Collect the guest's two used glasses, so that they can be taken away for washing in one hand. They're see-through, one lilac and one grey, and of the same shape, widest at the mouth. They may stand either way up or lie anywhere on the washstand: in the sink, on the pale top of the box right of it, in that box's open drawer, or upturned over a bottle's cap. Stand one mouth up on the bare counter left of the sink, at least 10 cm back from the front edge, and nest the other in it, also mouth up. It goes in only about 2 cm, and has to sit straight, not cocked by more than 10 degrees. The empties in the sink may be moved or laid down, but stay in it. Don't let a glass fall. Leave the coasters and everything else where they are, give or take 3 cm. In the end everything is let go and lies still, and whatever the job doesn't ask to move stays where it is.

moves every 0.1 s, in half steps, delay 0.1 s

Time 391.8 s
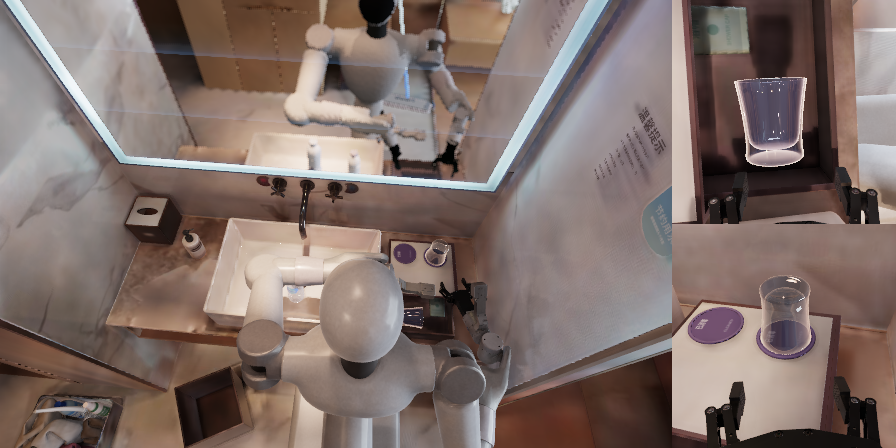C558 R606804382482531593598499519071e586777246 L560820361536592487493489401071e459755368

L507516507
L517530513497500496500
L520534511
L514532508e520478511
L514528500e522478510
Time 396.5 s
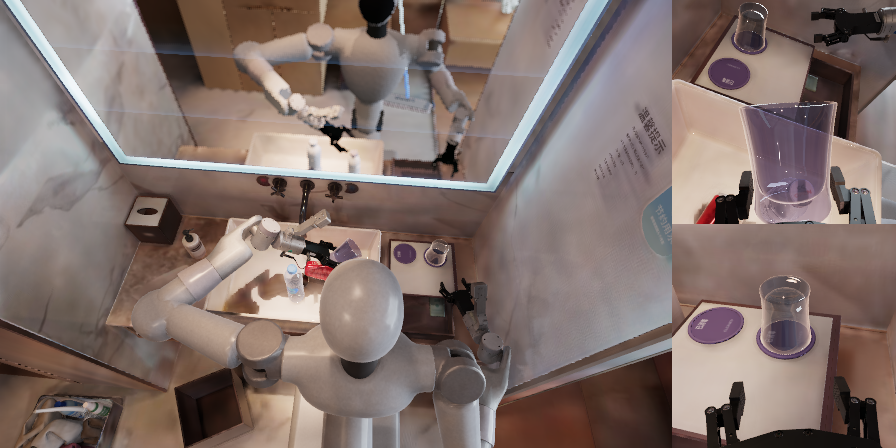C558 R606804382482531593598499519071e586777246 L501772392582557506526473407062e395731330

L372490547498472502490
L370492543498472502490
L369494541497472505490
L369496539497472505490
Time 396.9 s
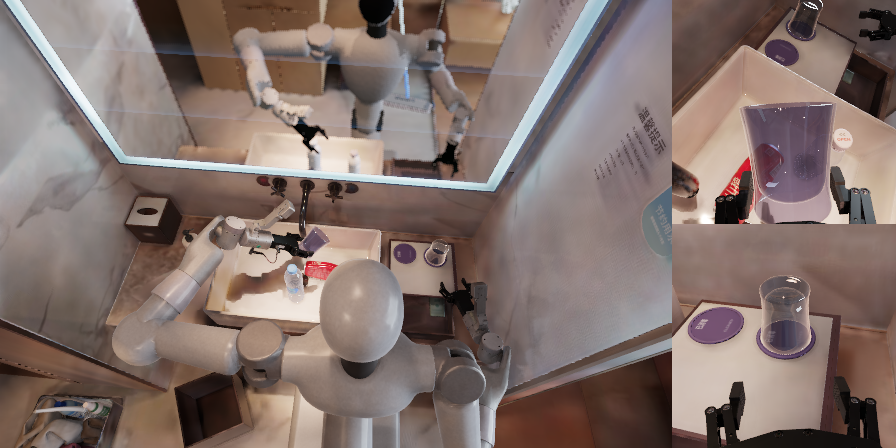C558 R606804382482531593598499519071e586777246 L475771401578559520543471414062e391726316

L368498535497472505490
L365500532497470505490
L365504528497470505490
L364508524497470505490
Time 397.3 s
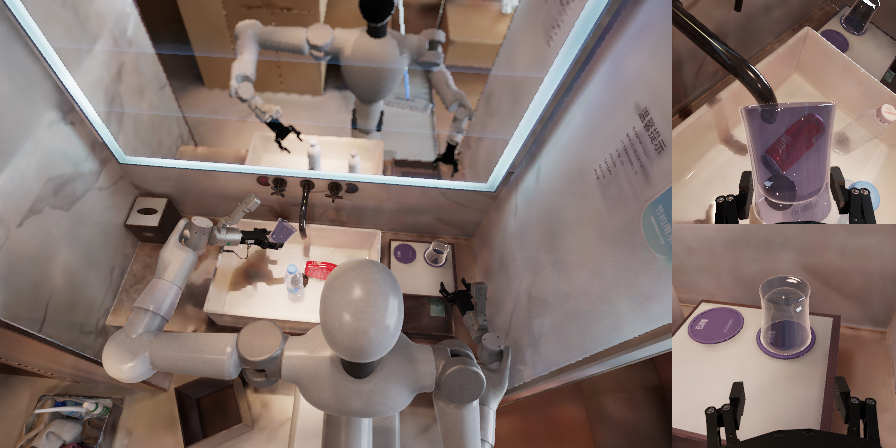C558 R606804382482531593598499519071e586777246 L445770407570562535562471427062e389723307

L365516516497470505490
L366522509495470507490
L366530501493470507490e502472477
L367534495493472507490e503470481
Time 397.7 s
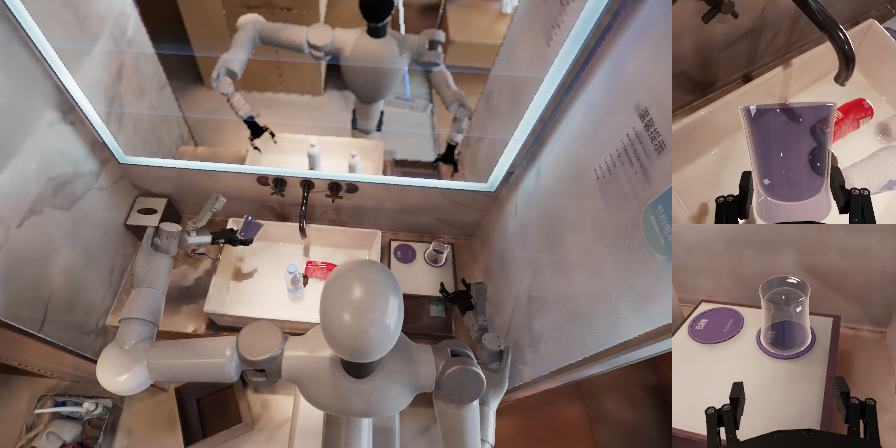C558 R606804382482531593598499519071e586777246 L423773410561565545574472439062e389721302

L363550483492472512490
L368556478490472512490
L379560472490476512490
L384566465490478514490
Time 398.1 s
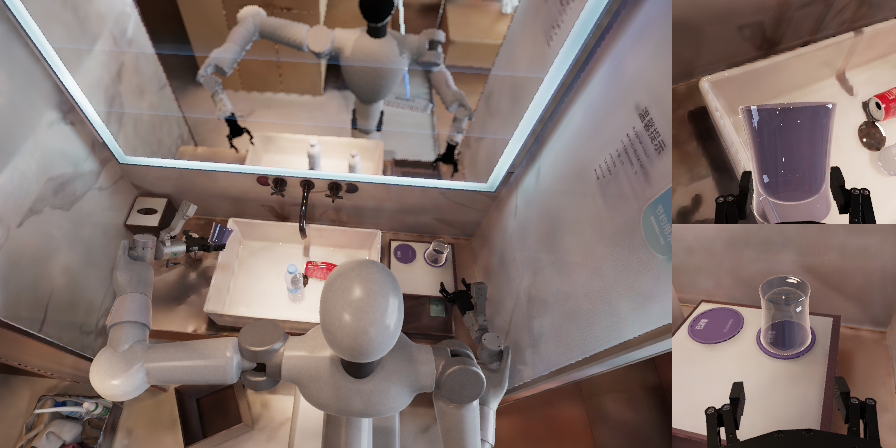C558 R606804382482531593598499519071e586777246 L397783406547572551586475455062e390717299

L391576456489480518490
L396580449489484518490
L408588441487488520490
L414594436485490521490
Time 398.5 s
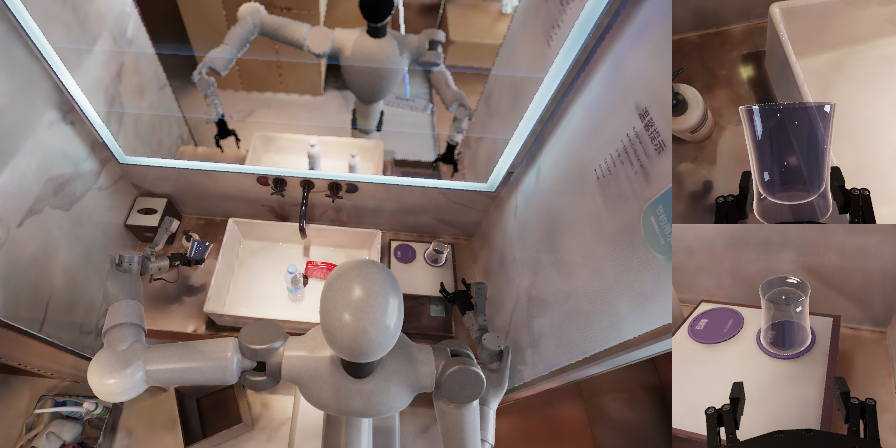C558 R606804382482531593598499519071e586777246 L377798397531580551593485467062e390716298

L431600429483496521490
L440604425483498521490
L465604425485504517490
L476604423485508517490
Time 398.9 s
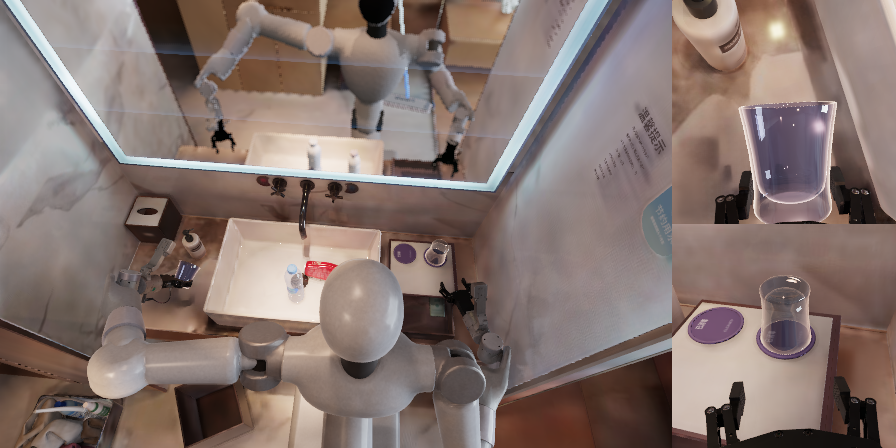C558 R606804382482531593598499519071e586777246 L365818383519588543595495469062e390717300

L488590443488506512490e498508523
L493574463491504508490
L497558480
L498544488
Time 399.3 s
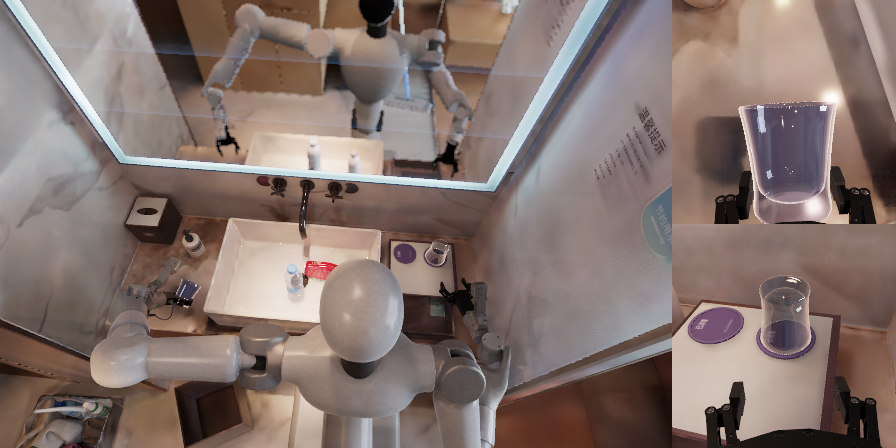C558 R606804382482531593598499519071e586777246 L364833376515592537594499465062e390719303

L497532494
L497524496
L498520498
L498518498
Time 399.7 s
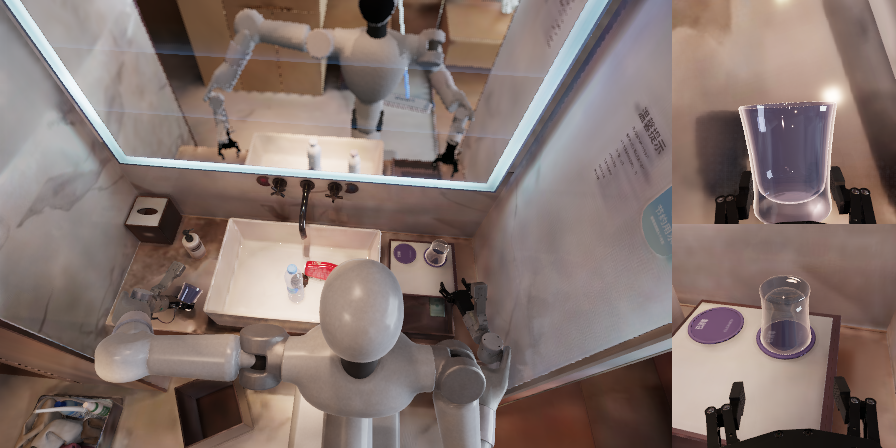C558 R606804382482531593598499519071e586777246 L364837375515592537594499465062e389722305

L497512496
L497506496
L497504496
L498504498
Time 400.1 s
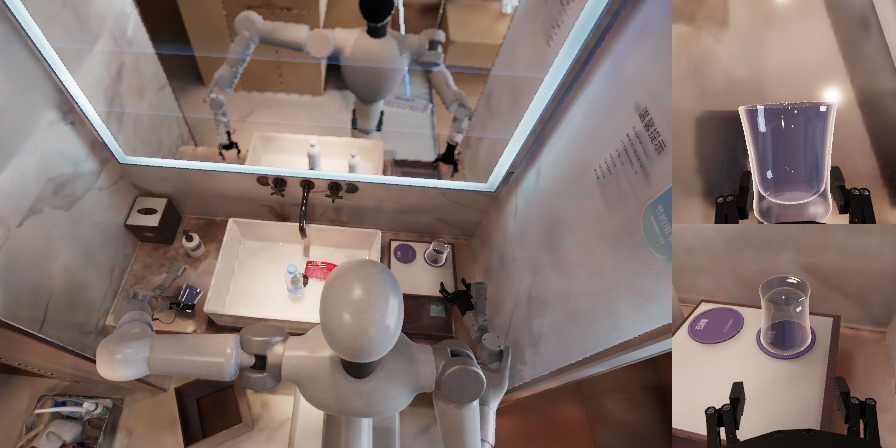C558 R606804382482531593598499519071e586777246 L363839375514592537594499466062e389723306

L498504498
L498504498
L498502498
L498502498
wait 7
L500502498500500500514
L500504498500500500510
L502504498500500500508
hold
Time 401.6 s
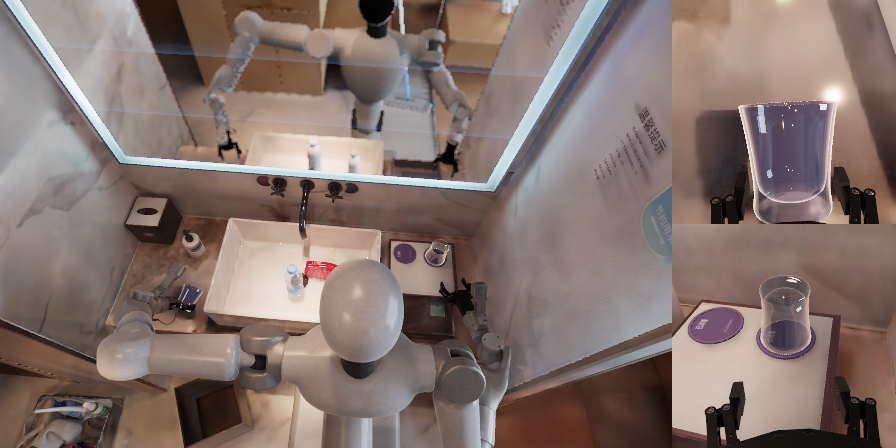C558 R606804382482531593598499519071e586777246 L363839375514592537594500466070e389723306

L502502502488500502500
L505502503477500508500
L507496517471500511500
L509496519468502512500
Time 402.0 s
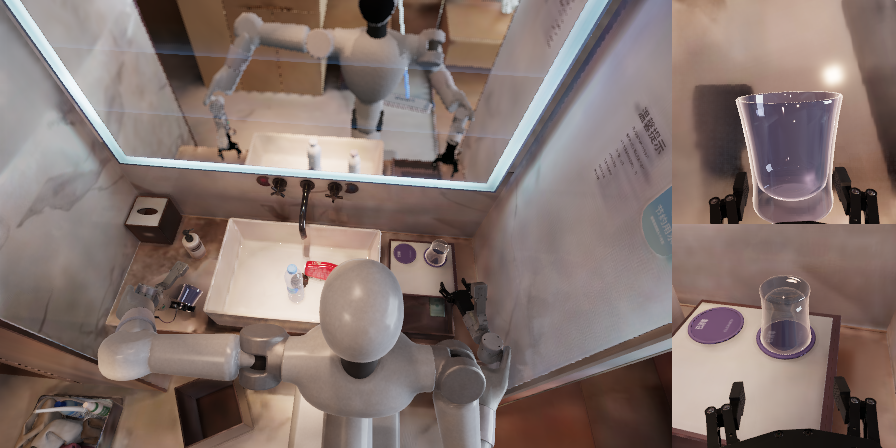C558 R606804382482531593598499519071e586777246 L363840373508597522594500467070e390726309

L510496523465502510500
L508496523466500512500
L508496525471500511500
L510496523477500508500
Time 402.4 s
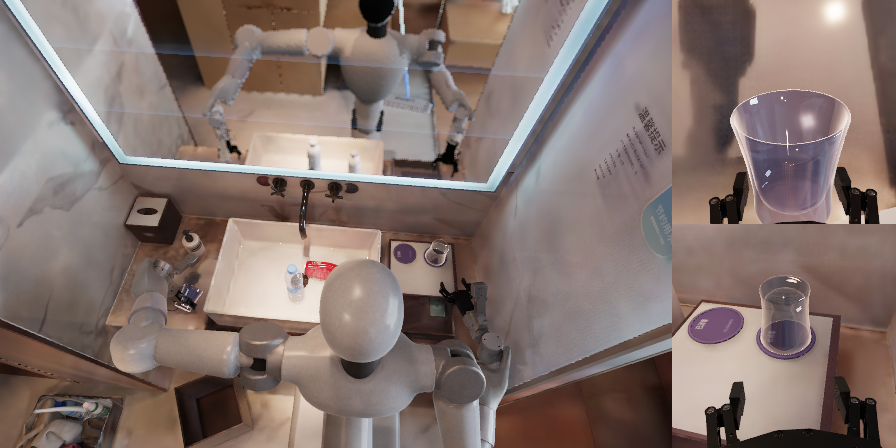C558 R606804382482531593598499519071e586777246 L363840375499600495594499466070e391732315

L505496515489500504500
L504498510
hold
hold
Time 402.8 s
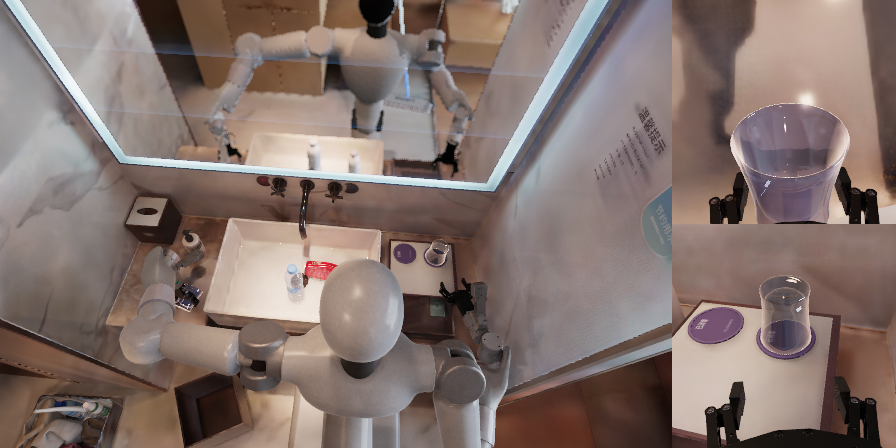C558 R606804382482531593598499519071e586777246 L364840377497600490594499466070e392736320

hold
L501498504500500500476
L499498508500500500476
L501500506500500500483
L501500504500500500484
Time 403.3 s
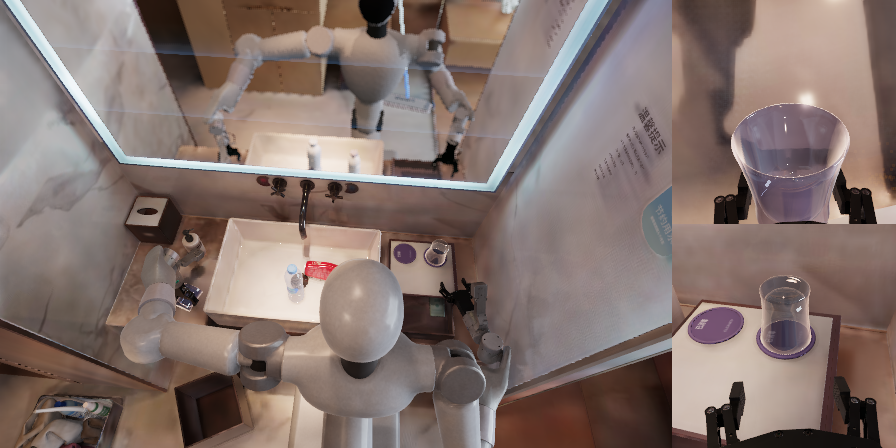C558 R606804382482531593598499519071e586777246 L364840378497599490594499466064e392736320

L500500502500500500484
hold
L502476502
L502454502
L498440502
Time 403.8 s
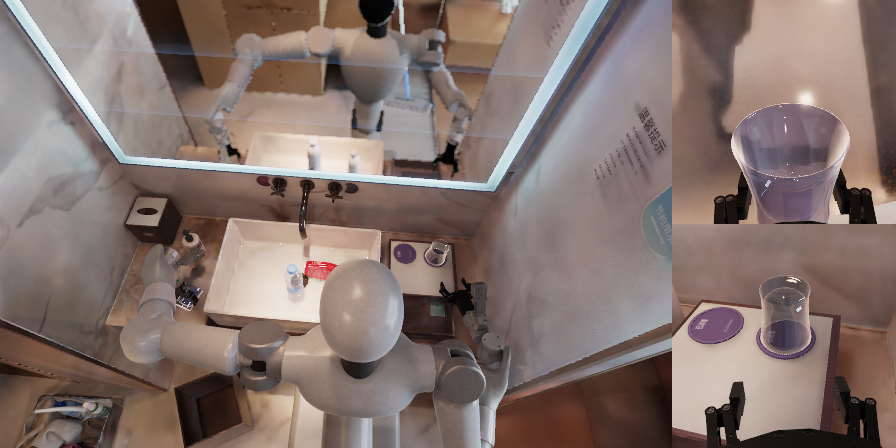C558 R606804382482531593598499519071e586777246 L365836378497599490594499466064e392734320

L496440503
L499462504
L499484504
hold
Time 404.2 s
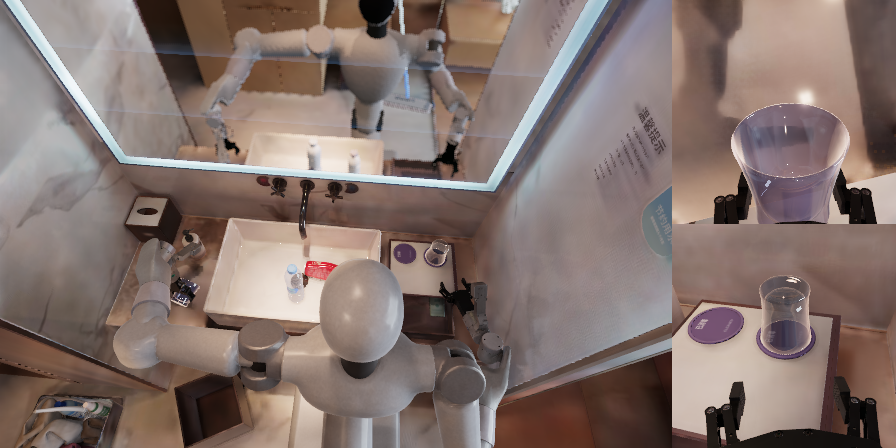C558 R606804382482531593598499519071e586777246 L364829378497599490594499466064e391731317

L498496500
L498496500
hold
hold
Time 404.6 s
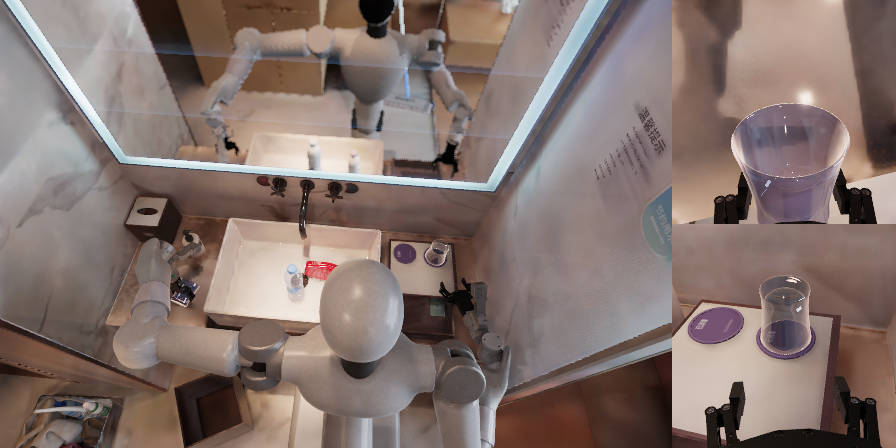C558 R606804382482531593598499519071e586777246 L364828378497599490594499466064e391731317

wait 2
L488504526517498491490
L477510555534494484490
L460510562546490482490
L460510564551490481490
L461510554552490485490
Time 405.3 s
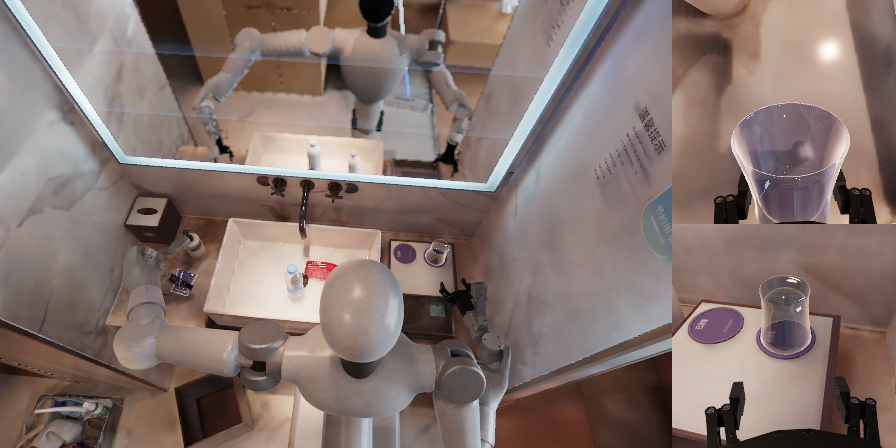C558 R606804382482531593598499519071e586777246 L359829392511597523595496470064e391733316

L468512546552490485490
L478514534552490487490
L482516524553488489490
L489518504551484491490
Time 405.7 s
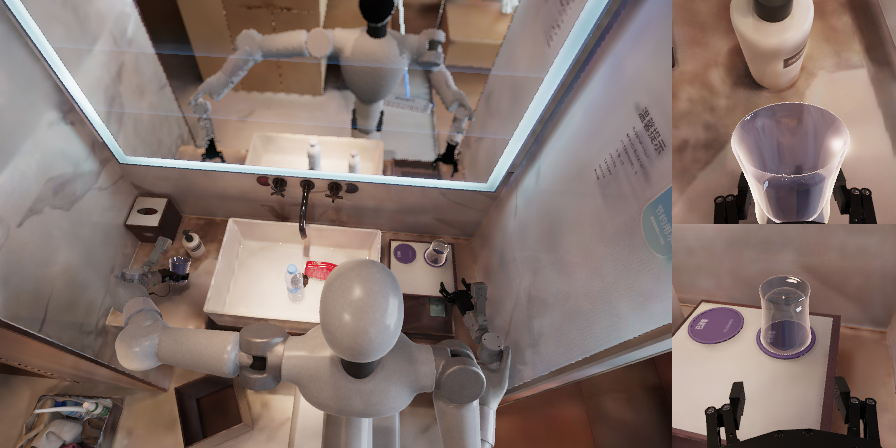C558 R606804382482531593598499519071e586777246 L354829403517574565597498477064e391737314

L493520493550482493490
L500518476550478495490
L504516467550476495490
L510516456542476497490
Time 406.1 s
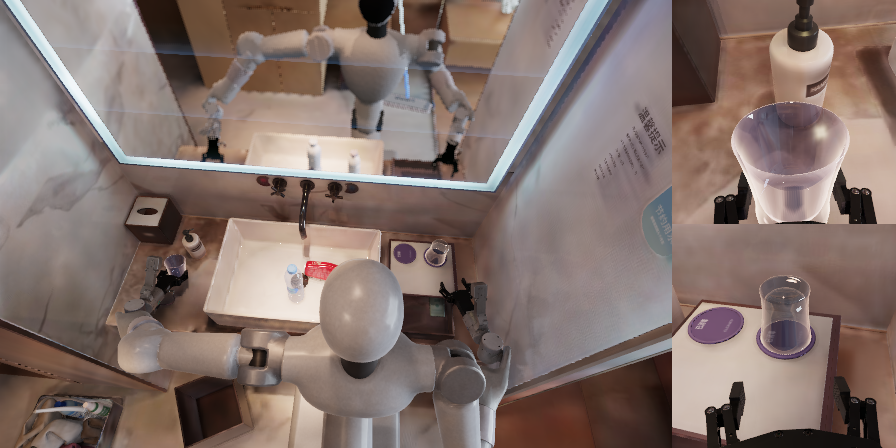C558 R606804382482531593598499519071e586777246 L353828402508546588600501490064e392742311

L514512455536476498490e506536466
L517506458530480499490e506530466
L515504461526480499490
L515518469520484499490
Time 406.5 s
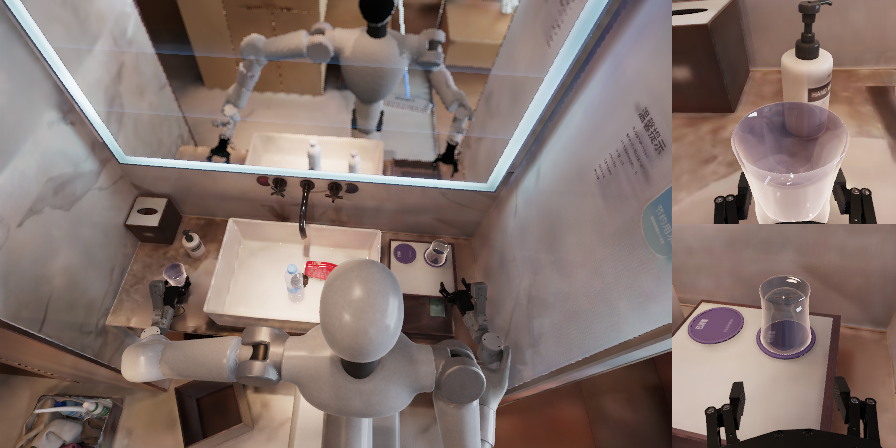C558 R606804382482531593598499519071e586777246 L356828395494523597600501506064e394748306

L516532475516488497490
L507536484510492498490
L501534492
L496524499
